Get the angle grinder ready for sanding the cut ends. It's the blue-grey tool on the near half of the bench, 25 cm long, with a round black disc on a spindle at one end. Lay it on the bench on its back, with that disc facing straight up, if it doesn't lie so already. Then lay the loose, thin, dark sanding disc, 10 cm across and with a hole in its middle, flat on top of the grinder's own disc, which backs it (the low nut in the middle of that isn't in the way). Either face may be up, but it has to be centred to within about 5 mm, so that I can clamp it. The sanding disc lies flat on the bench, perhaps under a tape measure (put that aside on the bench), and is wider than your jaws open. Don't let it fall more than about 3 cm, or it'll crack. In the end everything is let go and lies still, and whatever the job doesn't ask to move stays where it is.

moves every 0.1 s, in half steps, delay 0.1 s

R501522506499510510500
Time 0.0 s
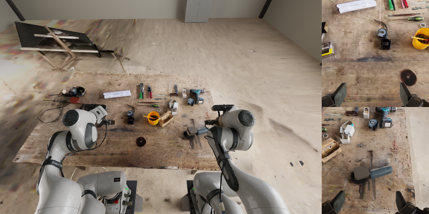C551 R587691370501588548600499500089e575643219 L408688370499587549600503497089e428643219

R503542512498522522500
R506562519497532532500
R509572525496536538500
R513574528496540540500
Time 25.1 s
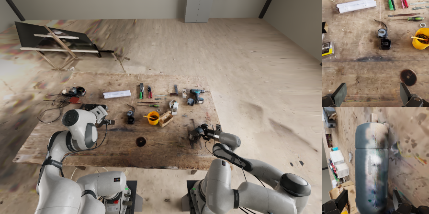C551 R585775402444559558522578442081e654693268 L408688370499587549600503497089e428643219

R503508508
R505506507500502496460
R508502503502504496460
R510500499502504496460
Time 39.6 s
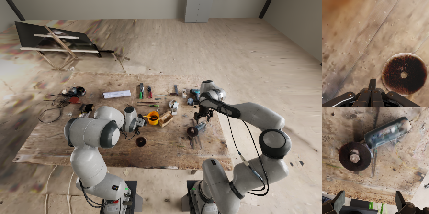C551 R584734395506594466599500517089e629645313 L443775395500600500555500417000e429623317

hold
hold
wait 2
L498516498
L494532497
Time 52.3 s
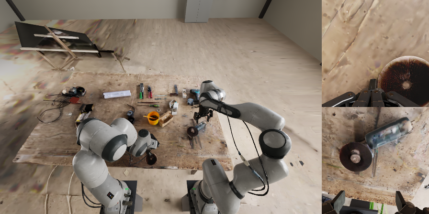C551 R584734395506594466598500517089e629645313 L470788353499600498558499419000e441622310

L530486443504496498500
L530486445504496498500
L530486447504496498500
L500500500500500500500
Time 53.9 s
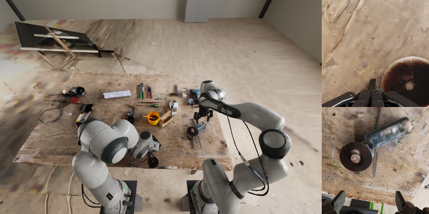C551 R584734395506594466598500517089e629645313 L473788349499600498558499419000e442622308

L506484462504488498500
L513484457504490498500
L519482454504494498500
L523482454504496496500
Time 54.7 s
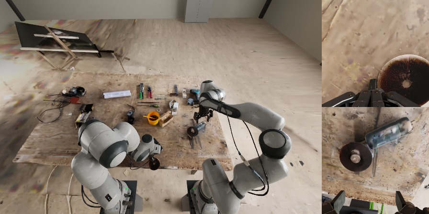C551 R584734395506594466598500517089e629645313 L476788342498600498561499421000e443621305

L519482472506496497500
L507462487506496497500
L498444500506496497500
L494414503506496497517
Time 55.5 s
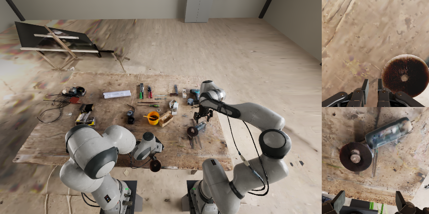C551 R584734395506594466598500517089e629645313 L478777342498600497562499422024e435617295

L485434490506500497500
L483464488506500499500
L485480488
L489486491
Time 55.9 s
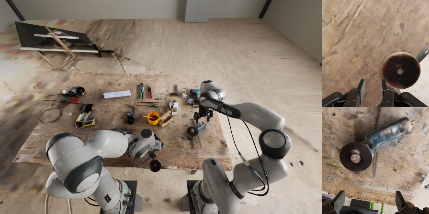C551 R584734395506594466598500517089e629645313 L477768342500600498563499422032e426614286

L491486493
L494486495
L496488498
L498490498
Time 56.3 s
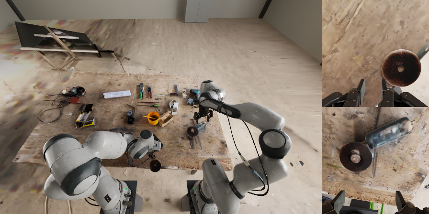C551 R584734395506594466598500517089e629645313 L476767341499600499562500421032e424614285

L498496498
hold
hold
L502504500
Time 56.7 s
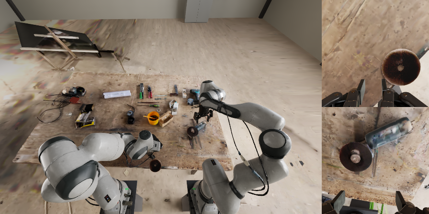C551 R584734395506594466598500517089e629645313 L476766341500600500563500422032e422614283

L504504500
L504504500
L504504500
L504504500
L504504500
L504504502
L531502511499504510500
L558500520500508520500
L586498527505510531500
L605500529508510537500
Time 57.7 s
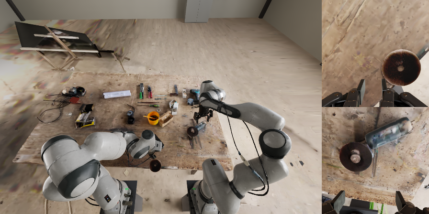C551 R584734395506594466598500517089e629645313 L478765342495600501561504421032e425614285

L600506527508510533500
L600512521512510536500
L597514516518510538500
L592512506526510539500
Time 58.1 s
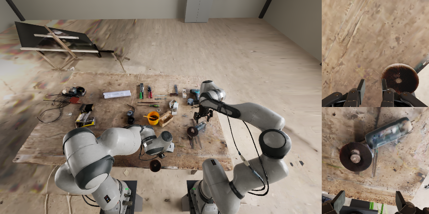C551 R584734395506594466598500517089e629645313 L491764345477597509554520418032e436616291

L591510496532512538500
L577506480537514532500
L562504470541516529500
L542500462542518525500
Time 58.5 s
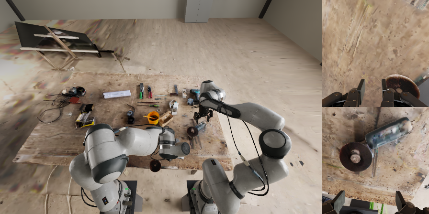C551 R584734395506594466598500517089e629645313 L502764345461588527543544421032e448620296

L527496457544518521500
L509494453544520517500
L497492449545524515500
L481492450543526513500
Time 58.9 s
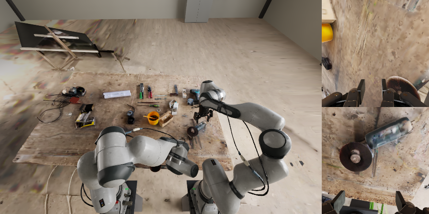C551 R584734395506594466598500517089e629645313 L505763339456576548531563429032e456623294

L467494448543528511500
L455496451541530508500
L447496454541532508500
L442500458541532508500
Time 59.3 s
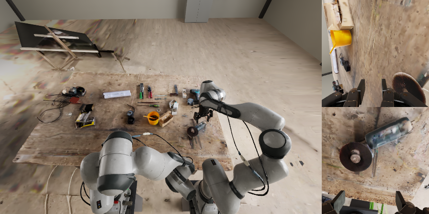C551 R584734395506594466598500517089e629645313 L503761332462557573518582445032e460624289

L442502462542534506500
L444508464540536506500
L445514466540536506500
L449524466538538506500
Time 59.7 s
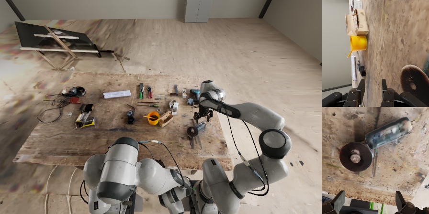C551 R584734395506594466598500517089e629645313 L496761327475538589508592462032e465627283

L454532465538538506500
L458542459536540506500
L463550454536542506500
L463564448534542504500
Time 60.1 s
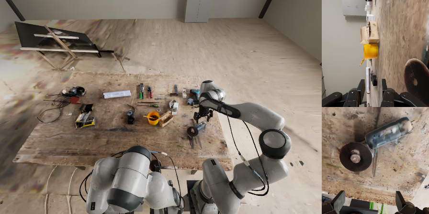C551 R584734395506594466598500517089e629645313 L491763322493520598503598480032e475635277

L464576444532540503500
L472562457522528504500
L477568467516520504500
L482564480512512503500
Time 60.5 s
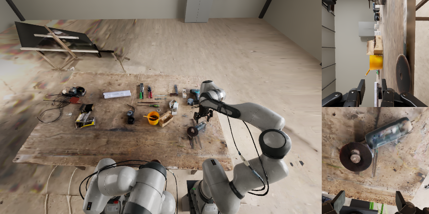C551 R584734395506594466598500517089e629645313 L487772315513506599501600494032e488650267

L485560488510508503500
L485554490510506505500
L487538493508502505500
L488532497506500505500
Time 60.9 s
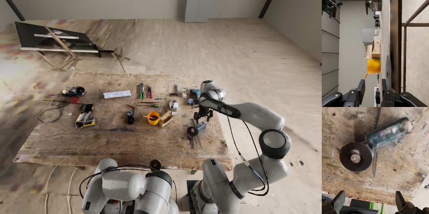C551 R584734395506594466598500517089e629645313 L486779312519502598502600497032e493662262

L490528499504500504500
L492526501503500506500
L490524503503498506500
L488524503503498506500
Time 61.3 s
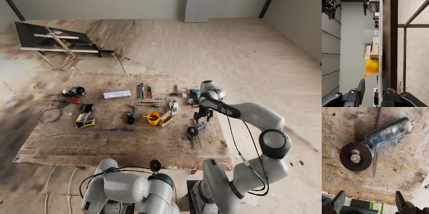C551 R584734395506594466598500517089e629645313 L486783312520501598502600498032e495667261

L488524501503500506500
L488524501503500506500
L488518501501500506500
L488512501
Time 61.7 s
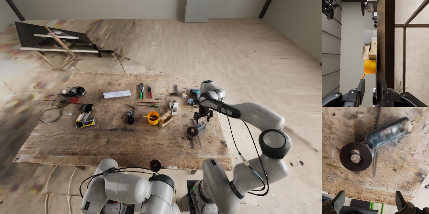C551 R584734395506594466598500517089e629645313 L486786312520501598502600499032e496671260

L488506501
L488502501
L488502501
L488502501
L490500499
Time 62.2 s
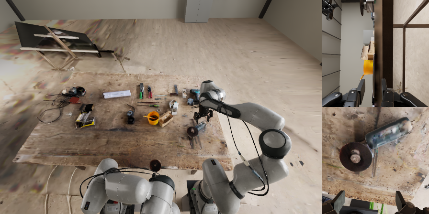C551 R584734395506594466598500517089e629645313 L485788312520501598501600499032e497672260

L492500499
L494498499
L496496500
L498496500
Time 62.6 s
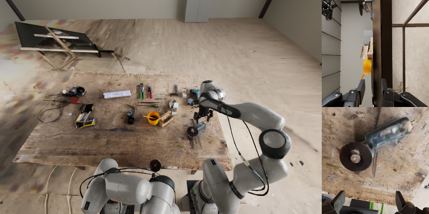C551 R584734395506594466598500517089e629645313 L485788312520501598500600499032e497673260

L498496500
L498496500
L498496500
hold
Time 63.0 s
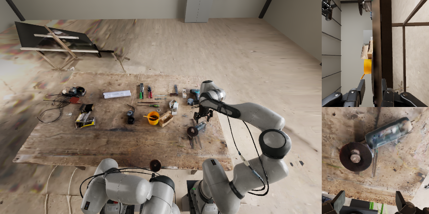C551 R584734395506594466598500517089e629645313 L484788312520501598499600500032e497673260

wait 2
L502498498
L505496509
L506496515
L506496521
L506498519
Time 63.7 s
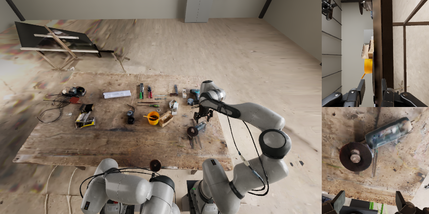C551 R584734395506594466598500517089e629645313 L484787313519500598499600500032e497673260

L504500519498500500494
L506502519498502500494
L506504523
L506504523
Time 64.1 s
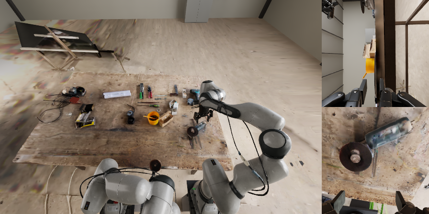C551 R584734395506594466598500517089e629645313 L484786315518498598500600502026e497672260

L506506519494504501474
L507508513494504501474
L505508509494504501477
L505508507494502501487
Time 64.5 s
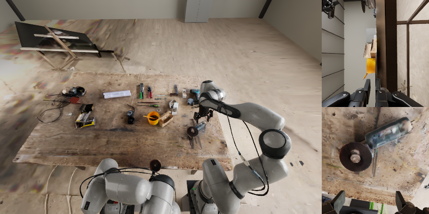C551 R584734395506594466598500517089e629645313 L485786317518497598500600503008e497672260

L505508507494502501500
L505508507494502501500
L505506507494502501500
L501504508
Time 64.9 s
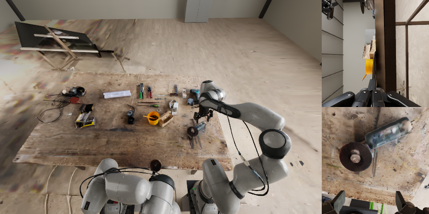C551 R584734395506594466598500517089e629645313 L485787317519499598500600502001e497672261

L499504506
L500506502
L498506500
L498506498
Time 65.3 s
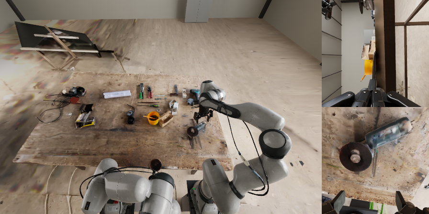C551 R584734395506594466598500517089e629645313 L485786318519500598499600500001e497671262

L498506496
L498506496
L498504496
L498504496
L498504496
L498504496
L498504496
L500504496
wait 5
L506480503
L512460503
L537428512
L562398521
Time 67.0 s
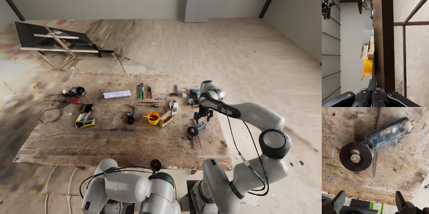C551 R584734395506594466598500517089e629645313 L486787317519501598498600499001e496669263

L585370531
L598352541
L571376536
L559398547500504496499
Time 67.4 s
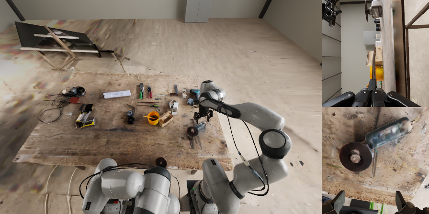C551 R584734395506594466598500517089e629645313 L498775319520501598498600499001e492657266

L553422552500510498499
L556436560502514498499
L537450550502510500499
L540460559502512498499
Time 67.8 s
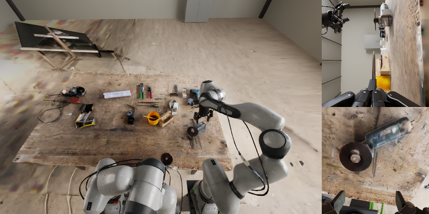C551 R584734395506594466598500517089e629645313 L508766325525501597499600499001e486647271

L547466565502516498499
L556468574502520498499
L539472565502514498499
L541470567500514498499
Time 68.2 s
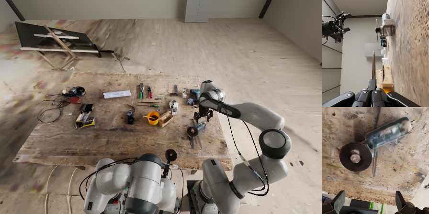C551 R584734395506594466598500517089e629645313 L516764332533501594499600500001e485645275

L547470567500518498499
L559468573500522498499
L540468561502514498499
L539468565502514498499
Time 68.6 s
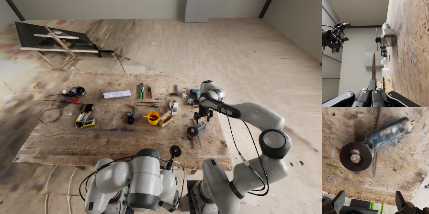C551 R584734395506594466598500517089e629645313 L524764341543501590499600499001e484644280

L547468565502516498499
L559470573502520498499
L544470561500514498499
L547470567500512498499
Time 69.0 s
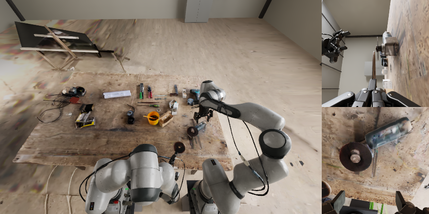C551 R584734395506594466598500517089e629645313 L532764349552501585498600499001e484643284

L555470568500514498499
L564470575502516496499
L549472566502512496499
L545476567502508496499
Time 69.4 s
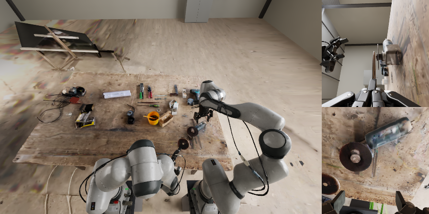C551 R584734395506594466598500517089e629645313 L540763357560502580498600499001e483643289

L545480563502506496499
L548484561502504496499
L542486559502504496499
L536492554
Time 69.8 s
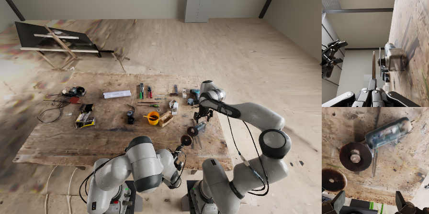C551 R584734395506594466598500517089e629645313 L546761364563502577498600499001e482643293

L529494549
L526496543
L522496539
L520494536
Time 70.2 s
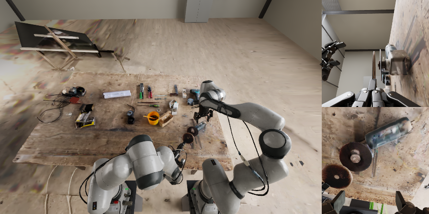C551 R584734395506594466598500517089e629645313 L550761368564502577499600498001e483644295

L518494536e510512497
L516492536e511512495
L516492534
L516490524
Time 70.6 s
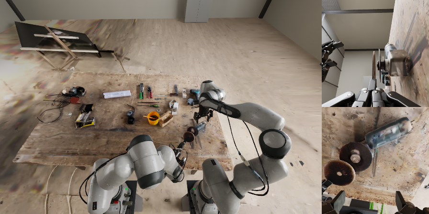C551 R584734395506594466598500517089e629645313 L551762371564502577498600498001e484645296

L512490517
L509490513
L507488513
L507490511
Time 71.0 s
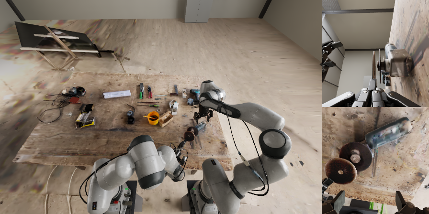C551 R584734395506594466598500517089e629645313 L552762373564502577498600499001e484646296

L505492507
L502496504
hold
hold
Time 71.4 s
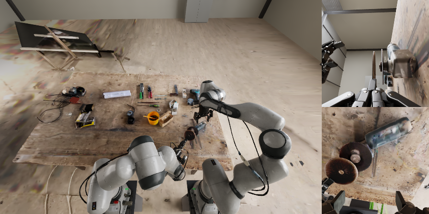C551 R584734395506594466598500517089e629645313 L553761374564500577499600500001e485646295

hold
hold
hold
hold
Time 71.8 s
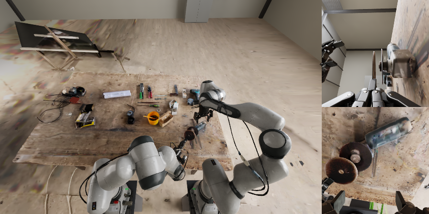C551 R584734395506594466598500517089e629645313 L553761374564501577500600500001e485647295

L513502513
L525504527
L534510538
L535516546
L530524543
L524530539
